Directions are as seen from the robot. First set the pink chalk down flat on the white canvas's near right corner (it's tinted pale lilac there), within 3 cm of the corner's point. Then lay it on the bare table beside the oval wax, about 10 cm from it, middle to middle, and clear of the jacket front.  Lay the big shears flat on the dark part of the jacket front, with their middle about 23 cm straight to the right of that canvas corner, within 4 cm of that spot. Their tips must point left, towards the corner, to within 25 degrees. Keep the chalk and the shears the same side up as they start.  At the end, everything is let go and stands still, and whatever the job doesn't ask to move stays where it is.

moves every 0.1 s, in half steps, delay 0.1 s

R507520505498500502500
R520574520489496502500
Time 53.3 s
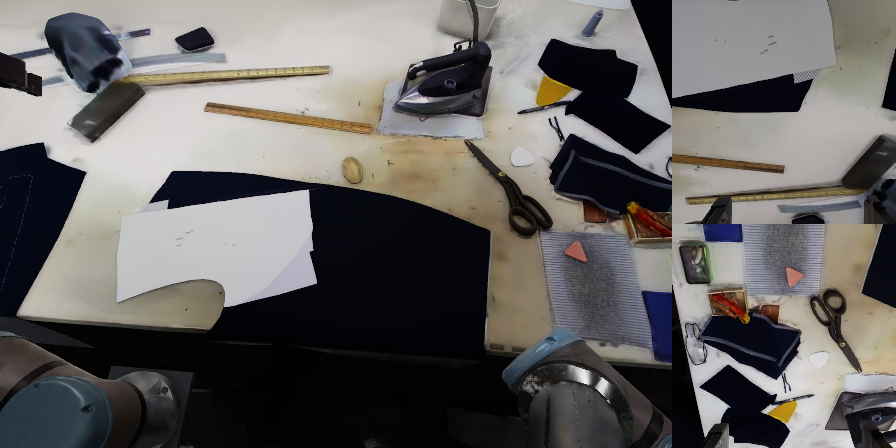C565 R616580320504588547400500509088 L394580338505588547400500509087

R535656538477492504500
R539748549462488505500
R531720541467490504500
R514782531457486502500
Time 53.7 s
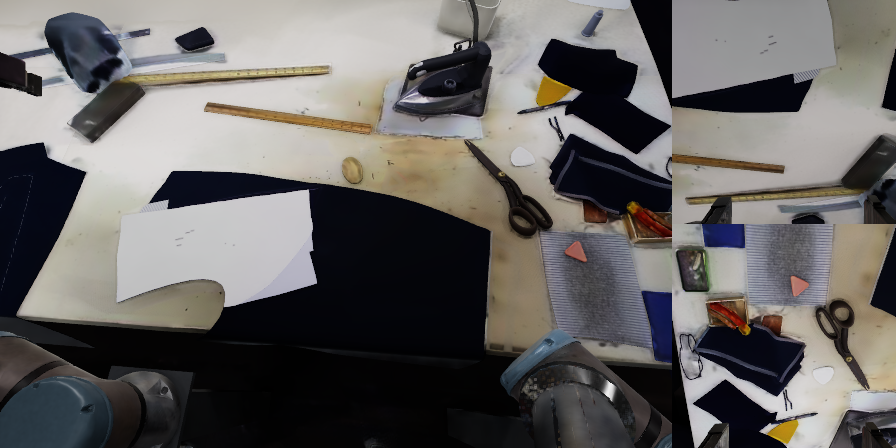C565 R620600324501593538400499505088 L394580338505588547400500509087

R502714519467488502500
R483768503459484500500
R482704497469488500500
R462748474462484499500
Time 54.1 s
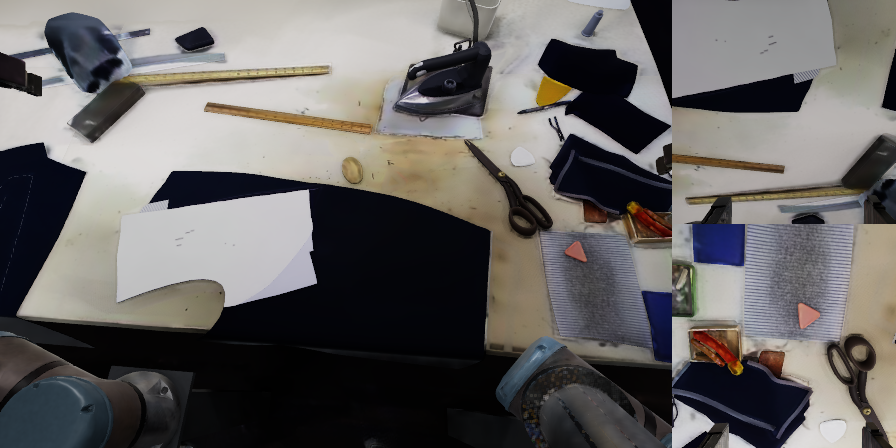C565 R621625326499597525400499501088 L394580338505588547400500509087

R446762451458482496500
R452712454466484495500
R446700441466484495500
R456654444474488495500
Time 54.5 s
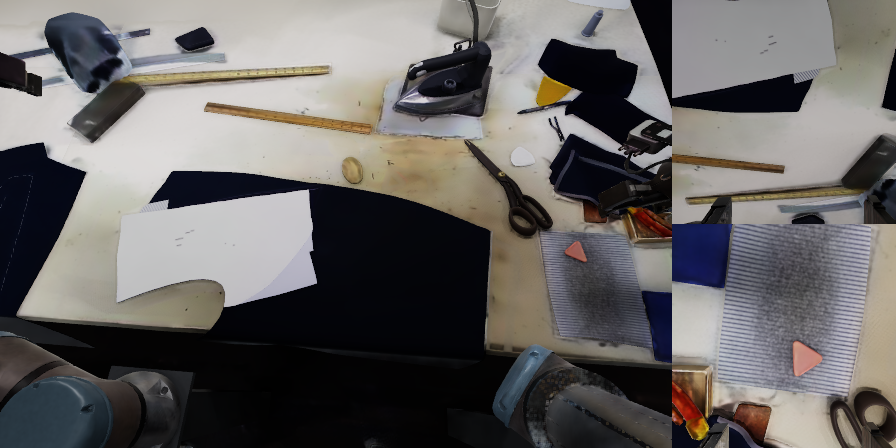C565 R616654323499600510400499494088 L394580338505588547400500509087

R468606457480490496500
R479566471488494498500
R489536484494496499500
R493518493
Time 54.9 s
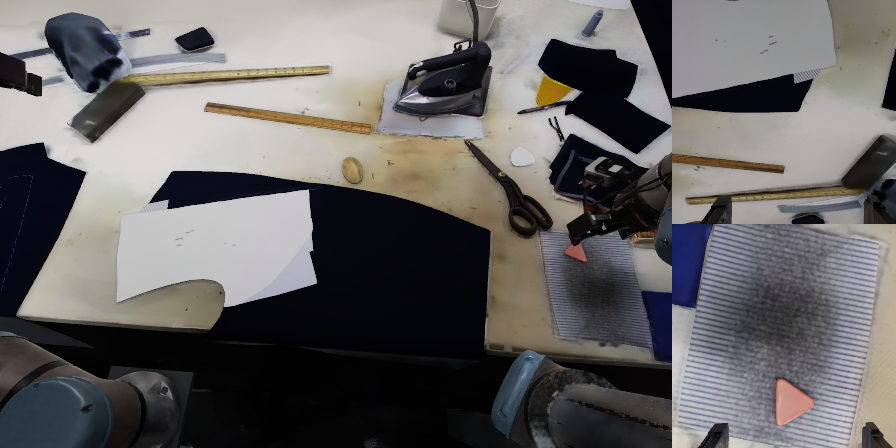C565 R611669317500600500401500490088 L394580338505588547400500509087

R496508497
R498504500
hold
hold
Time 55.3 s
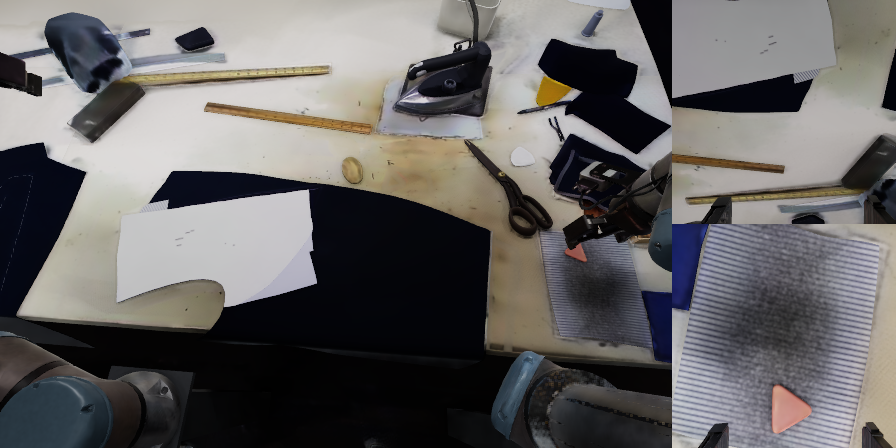C565 R611670316500600500401500489088 L394580338505588547400500509087

hold
hold
R502510500500502500473
R502520500500502500473
R500528500500502500473
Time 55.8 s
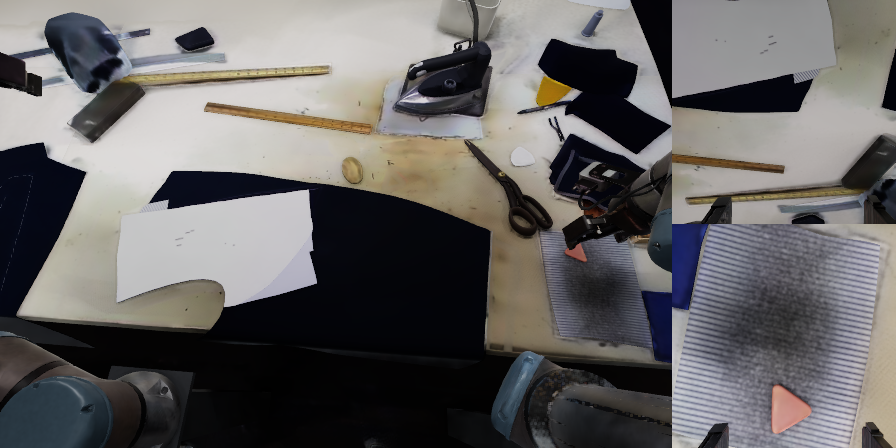C565 R611671317500600500401500489088 L394580338505588547400500509087

R500532500
R500532500500502500483
R500532500
R500526500
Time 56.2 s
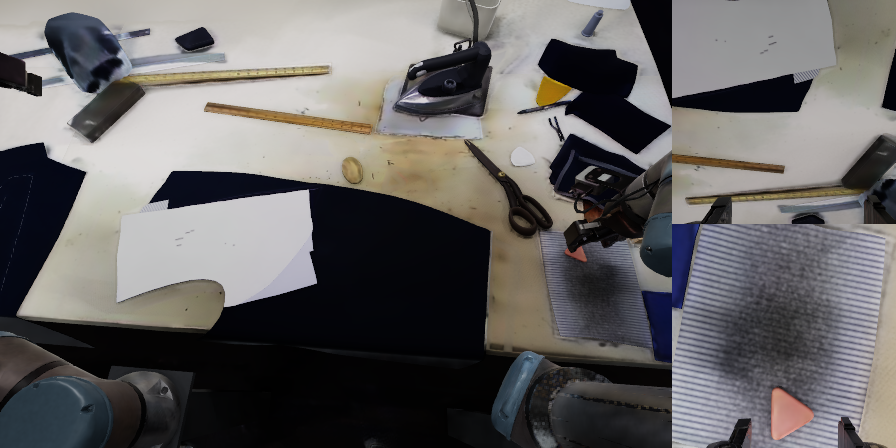C565 R611674317500600500401500490061 L394580338505588547400500509087

R500524498
R500522498
R500522498
R500520500
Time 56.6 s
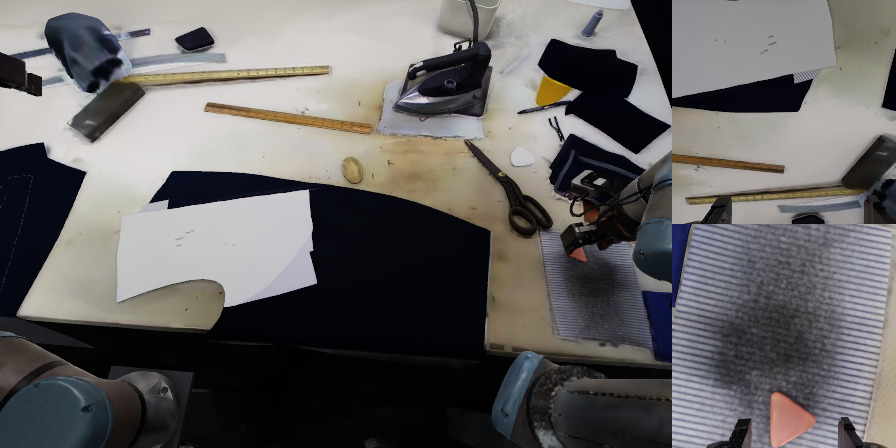C565 R611677316500600500401500490061 L394580338505588547400500509087

R502518500
R502516500
R502514500
R500514500
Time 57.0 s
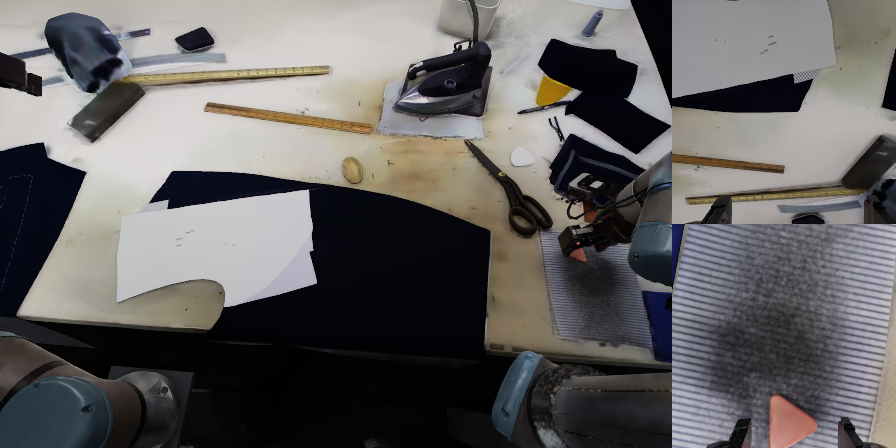C565 R611679317500600500401500490061 L394580338505588547400500509087

R500512500
R500512500
R500510500
R500510500
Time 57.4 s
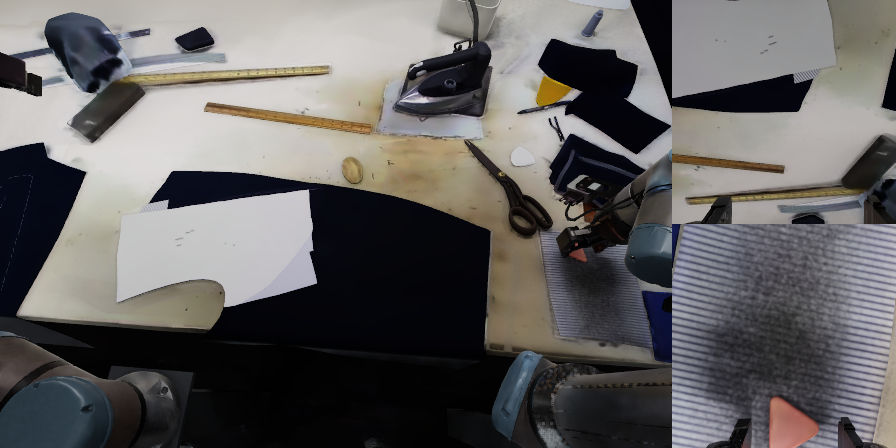C565 R611681317500600500401500490061 L394580338505588547400500509087

R500508500
R500508500
R500508500
R500508500
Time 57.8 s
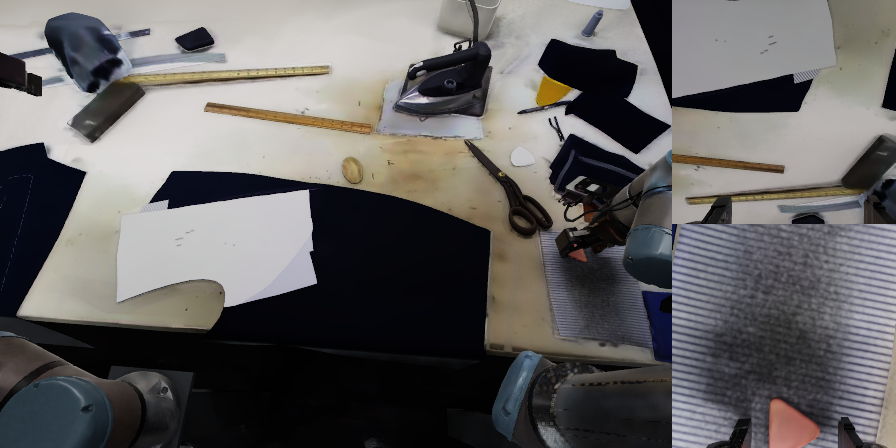C565 R611682317500600500400500490061 L394580338505588547400500509087

R500508498
R500508498
R500508498
R500508500
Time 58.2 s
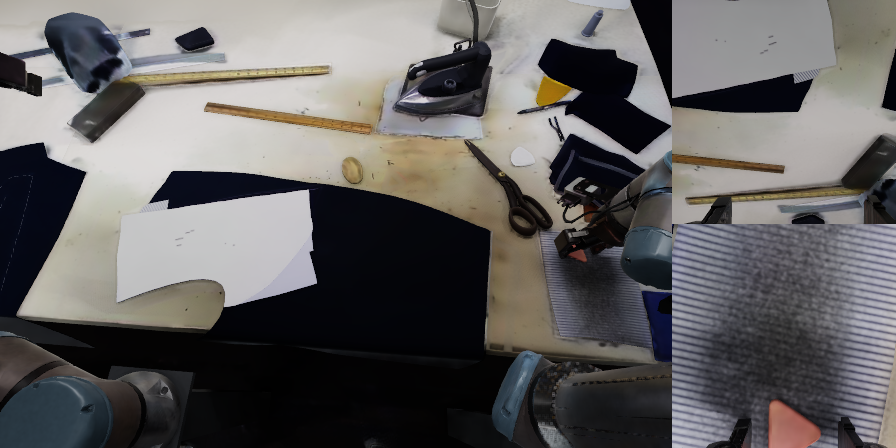C565 R611683316500600500400500490061 L394580338505588547400500509087

R500506500
R502504500
hold
hold
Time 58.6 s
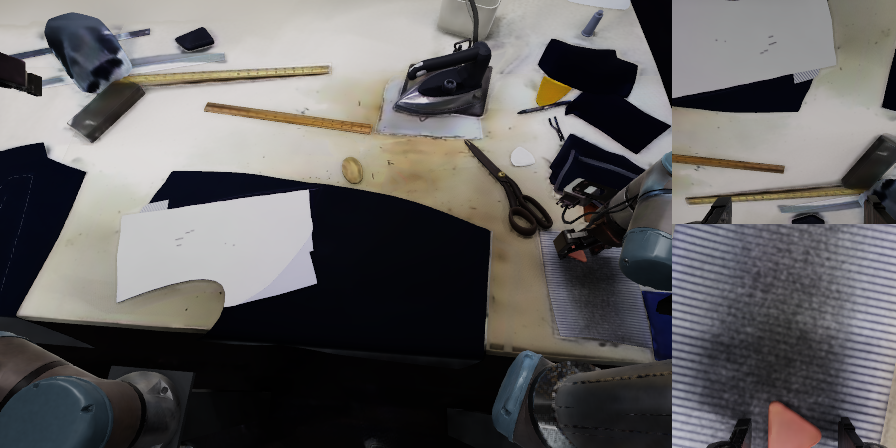C565 R611684317500600500400500490061 L394580338505588547400500509087

hold
hold
R500500500500500500460
R500500500500500500460
R500500500500500500460
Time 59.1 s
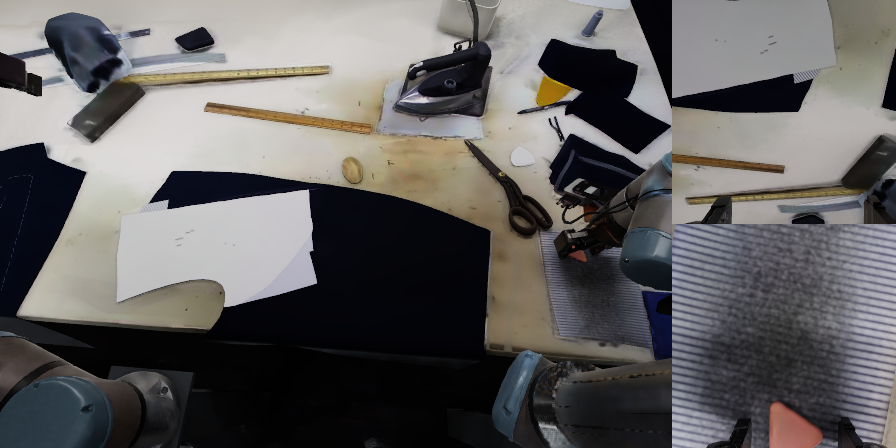C565 R611684317500600500400500490061 L394580338505588547400500509087

hold
R500500500500500500460
R500500500500500500464
R498500500500500500466
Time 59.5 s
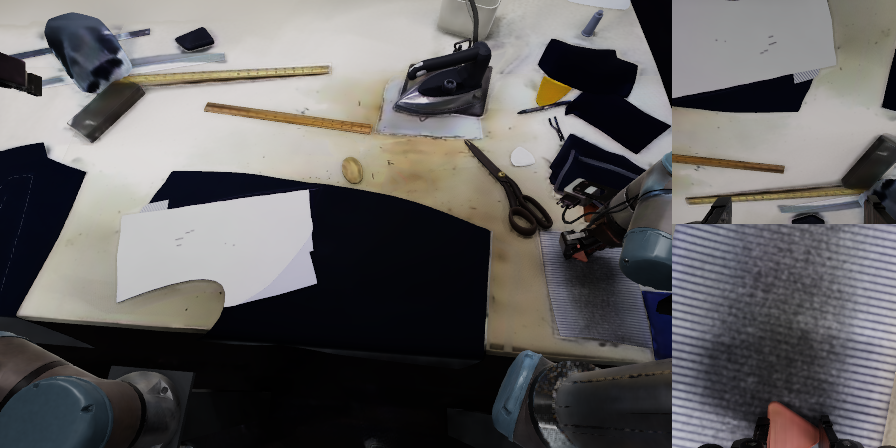C565 R611684317500600500400500490035 L394580338505588547400500509087

R498500500500500500466
R498500500500500500466
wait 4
R500488500
R500476500
R500464500
R502454502
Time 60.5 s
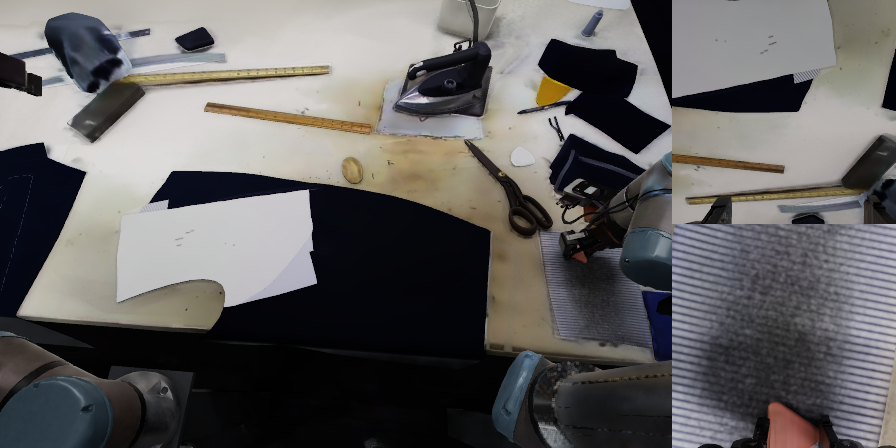C565 R611682316500600500400500490036 L394580338505588547400500509087

R502450502
R502448502
R502458502
R502470502
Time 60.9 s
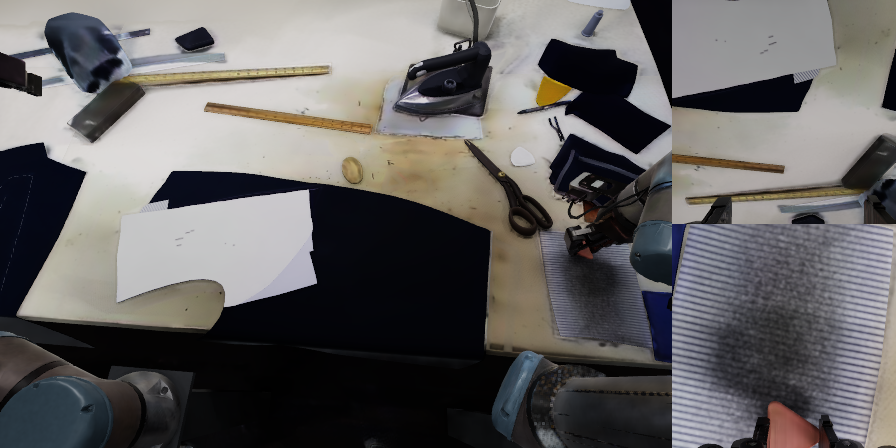C565 R611677316500600500400500490036 L394580338505588547400500509087

R502482502
R502490502
R502494502
R502496502
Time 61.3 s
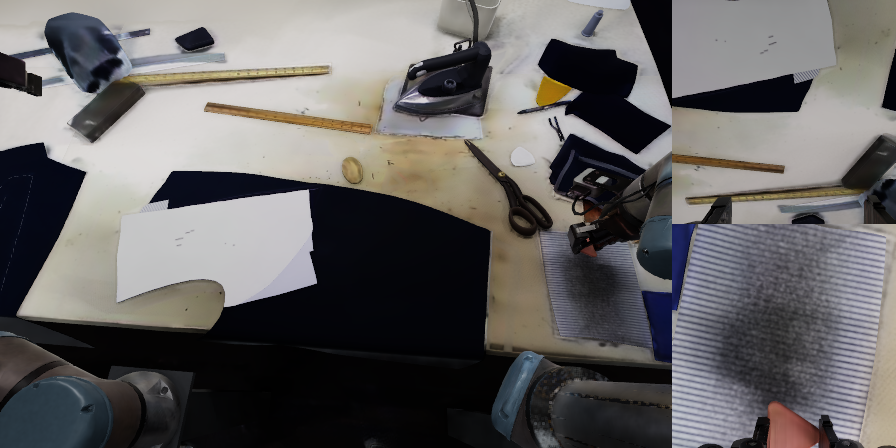C565 R611675316500600500400500490036 L394580338505588547400500509087

hold
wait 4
R495502505
R478500516
R450498535
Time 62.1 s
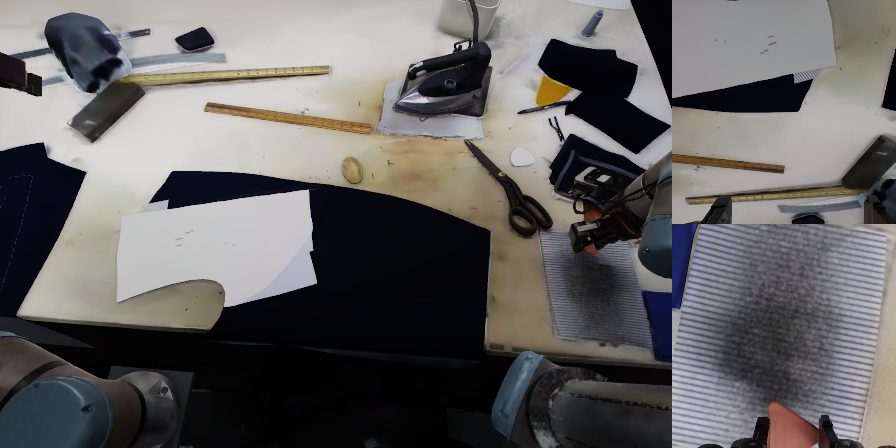C565 R611674317501600500400501490036 L394580338505588547400500509087

R414496554
R373494575
R328492586
R283492590
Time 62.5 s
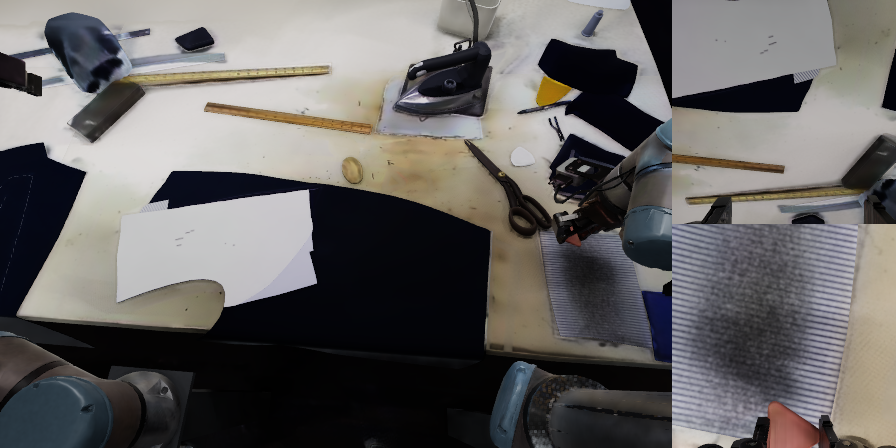C565 R602674323501600500400501490036 L394580338505588547400500509087

R239494583
R286496560
R257500544
R226502524
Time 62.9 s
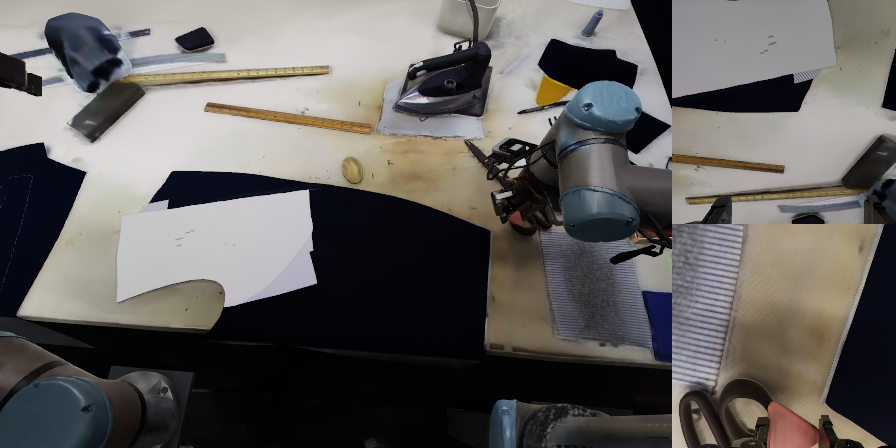C565 R573673334501600500400501490036 L394580338505588547400500509087

R278504511
R241506490
R216510462
R269508463
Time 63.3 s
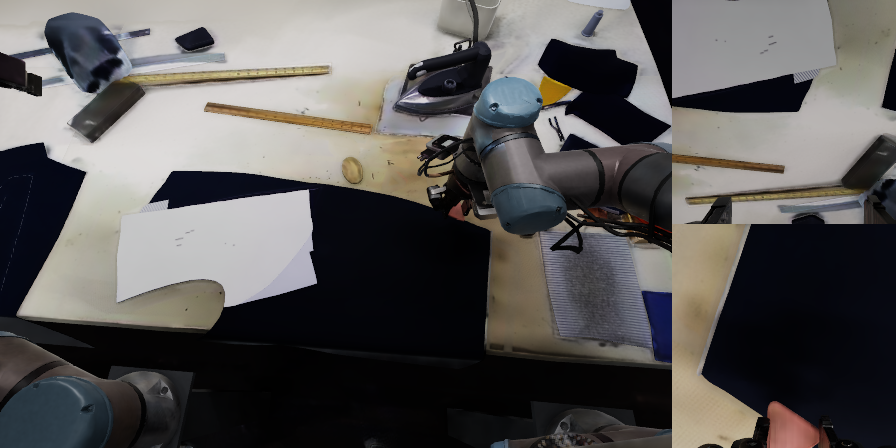C565 R546673335501600500400501490035 L394580338505588547400500509087

R243512437
R234514411
R289512422
R281514400
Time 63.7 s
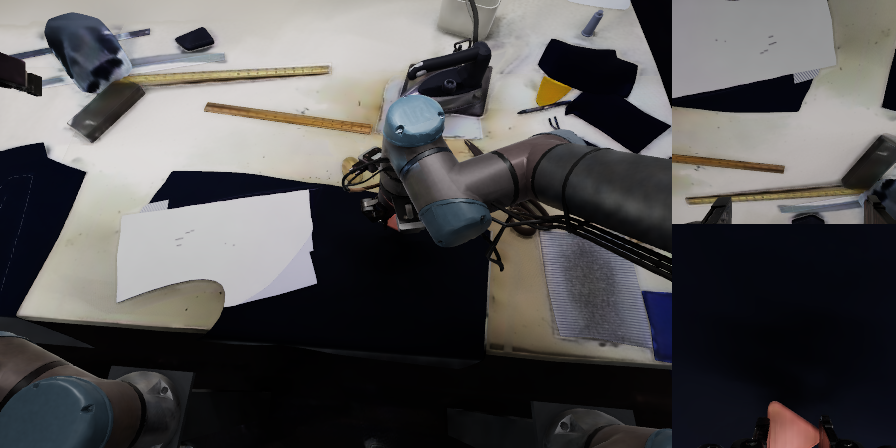C565 R512674328501600500400501490036 L394580338505588547400500509087

R290514385
R296516374
R320516379
R363512400
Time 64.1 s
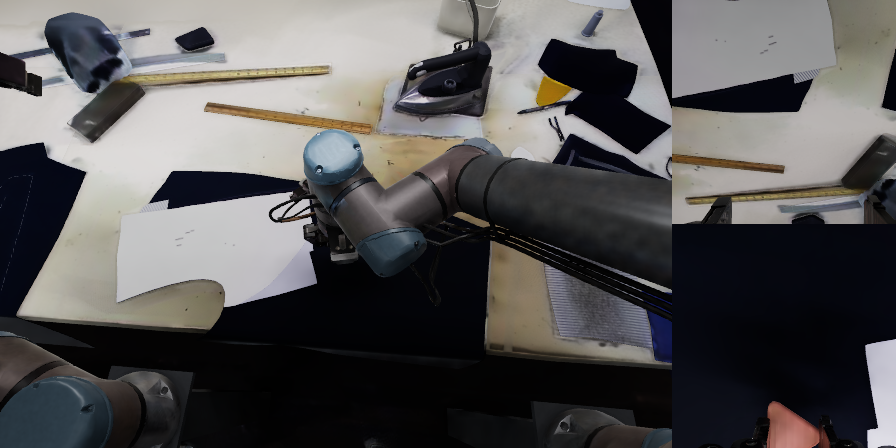C565 R490676317500600500400501490036 L394580338505588547400500509087

R410510431
R447506457
R474504477
R488502487
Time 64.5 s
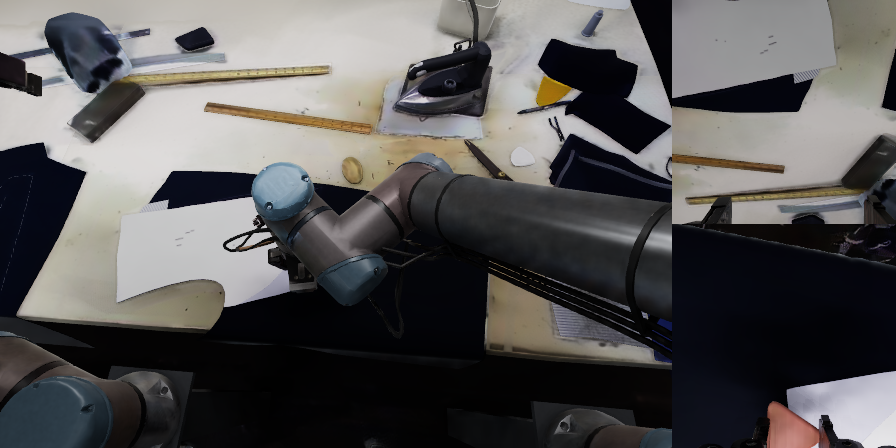C565 R477677307500600500400500490035 L394580338505588547400500509087

R495502493
R498502498
hold
hold
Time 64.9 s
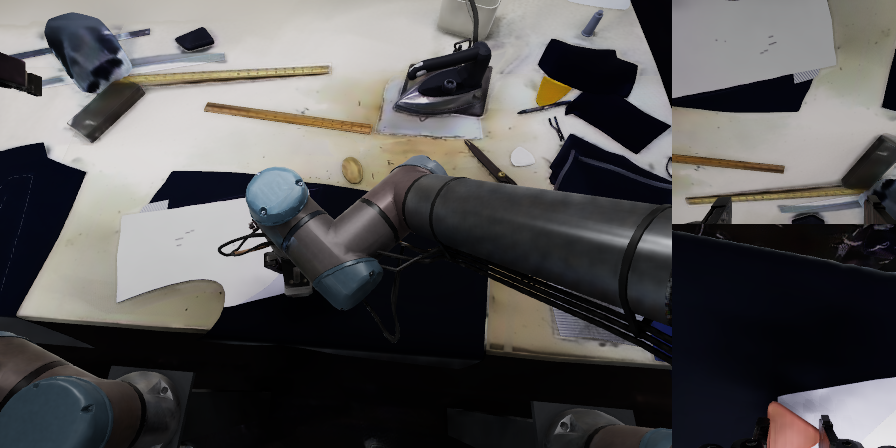C565 R476677306501600500400501490036 L394580338505588547400500509087

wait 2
R502504498
R501508496
R500512492
R500514490
R500514490
R500514490
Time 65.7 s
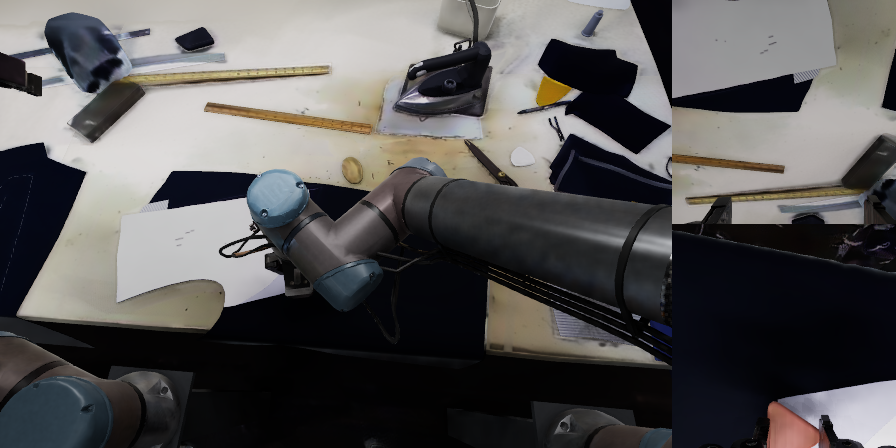C565 R476678306501600500400501490036 L394580338505588547400500509087

R500512490
R500512492
R500510492
R499510494
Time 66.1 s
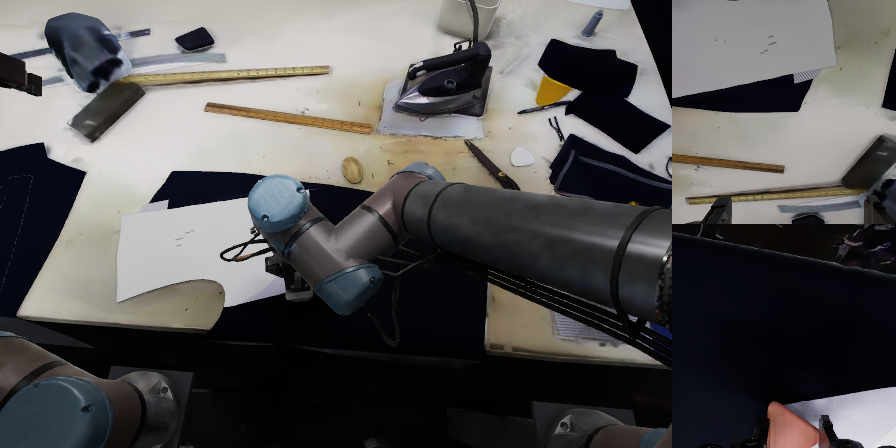C565 R476680305501600500400501490036 L394580338505588547400500509087

R499510496
R499510496
R498510498
R500510498
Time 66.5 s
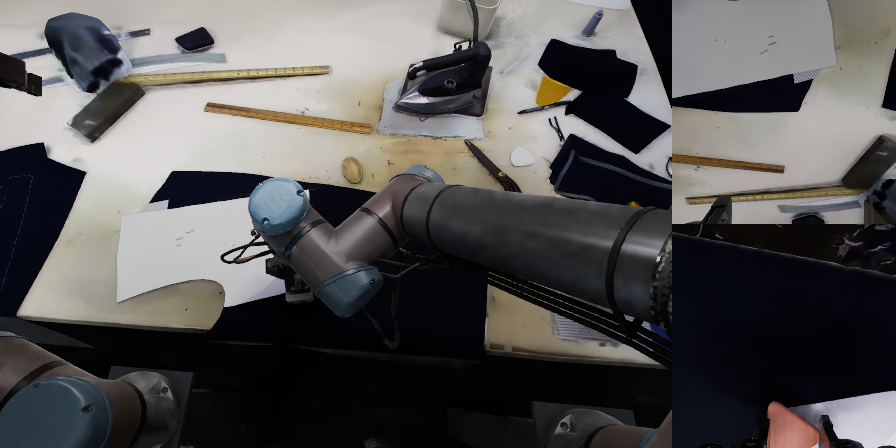C565 R476681305501600500400501490036 L394580338505588547400500509087

R500508498
R500508498
R500508498
R500510498
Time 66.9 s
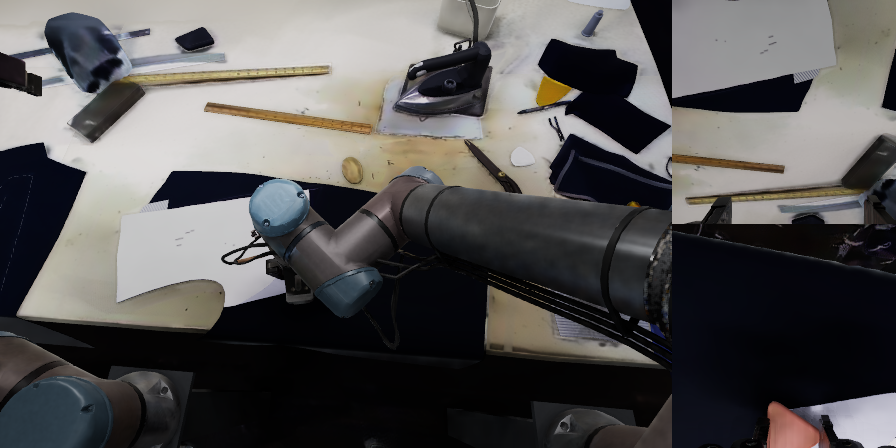C565 R476682304501600500400501490036 L394580338505588547400500509087

R500510498
R500510498
R500508498
R500504498
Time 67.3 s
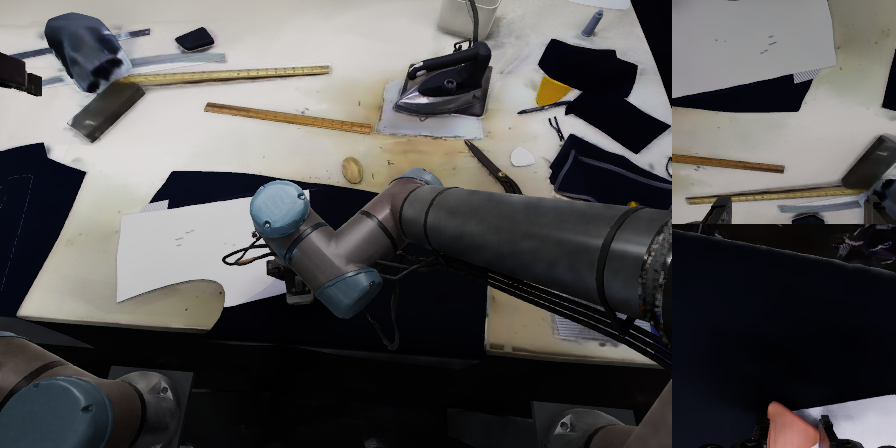C565 R476683304501600500400501490036 L394580338505588547400500509087

hold
hold
hold
R500500498500500500526
R500500498500500500526
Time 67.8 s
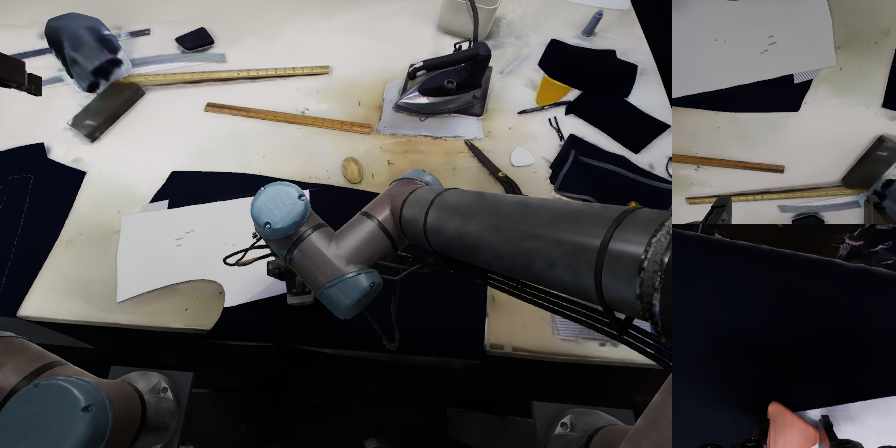C565 R476683304501600500400501490036 L394580338505588547400500509087

R500500500500500500526
R500500500500500500525
R500486500500500500523
R500474500500500500508
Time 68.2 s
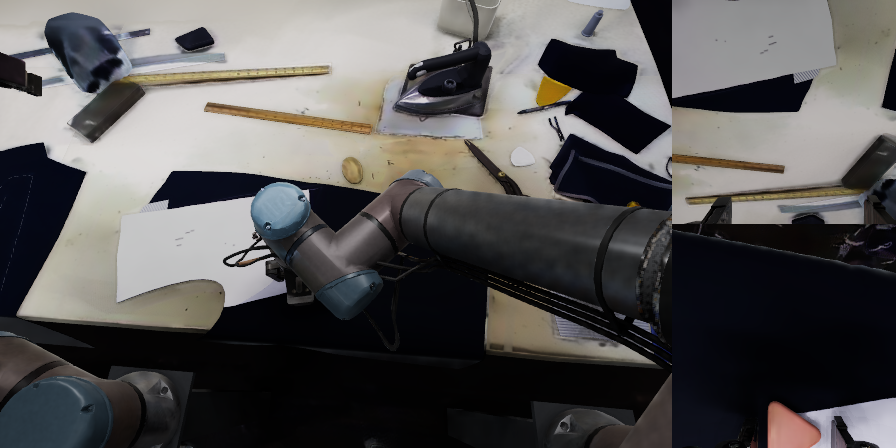C565 R476683304501600500400501490057 L394580338505588547400500509087

R500462500
R498452502
R498450502
R498460502
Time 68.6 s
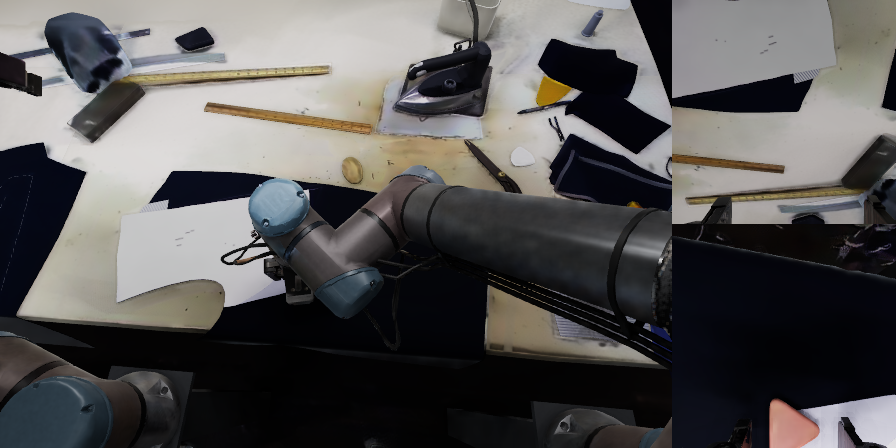C565 R476680304501600500400501490061 L394580338505588547400500509087

R498472502
R498482502
R500490502
R500494502
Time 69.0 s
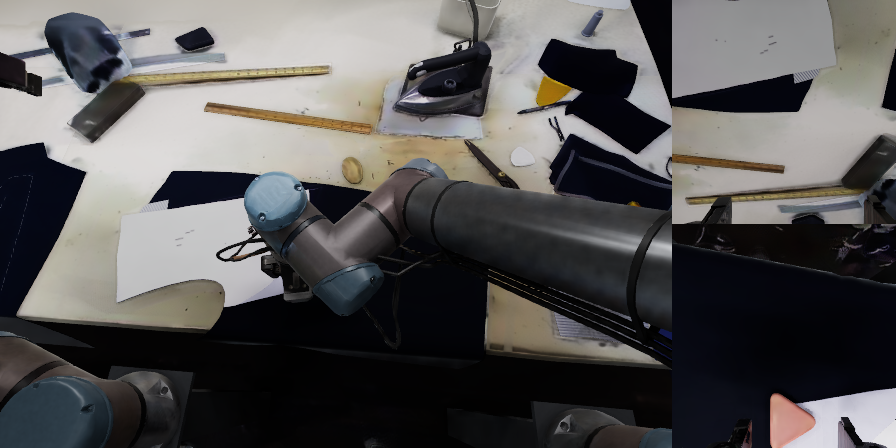C565 R476676304501600500400501490061 L394580338505588547400500509087

hold
hold
hold
hold
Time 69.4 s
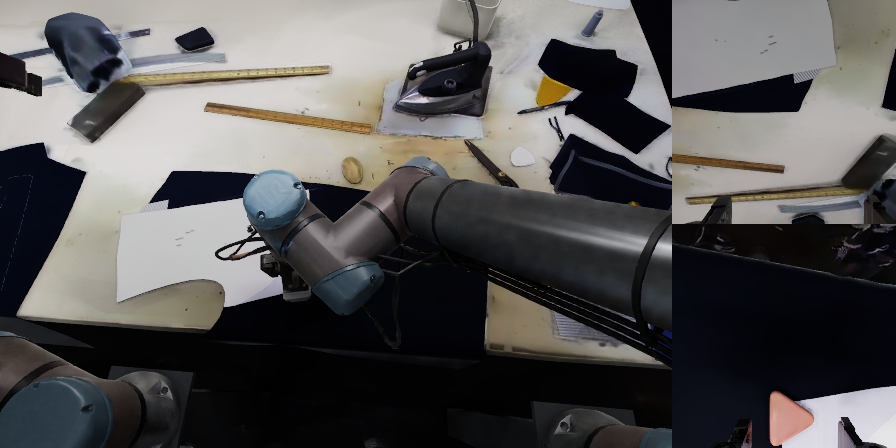C565 R476675304501600500400501490061 L394580338505588547400500509087

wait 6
R500508500
R500512500
R500516500
R500518500
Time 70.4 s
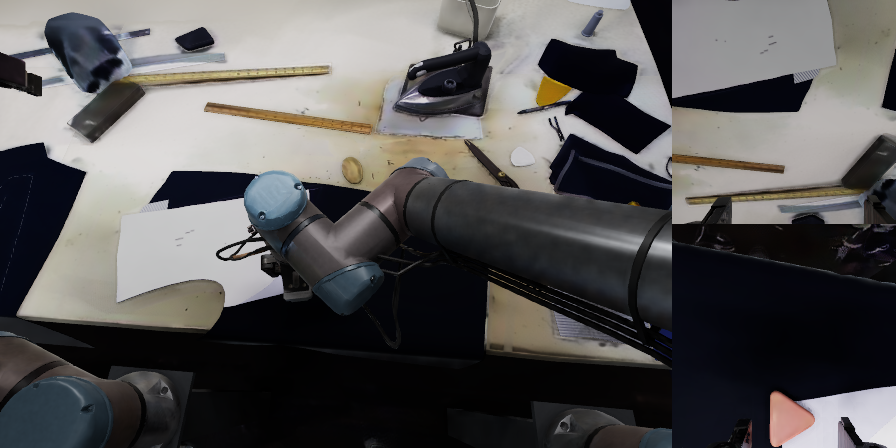C565 R476676304501600500400501490061 L394580338505588547400500509087

R500518500
R500518500
R500516500
R500514502
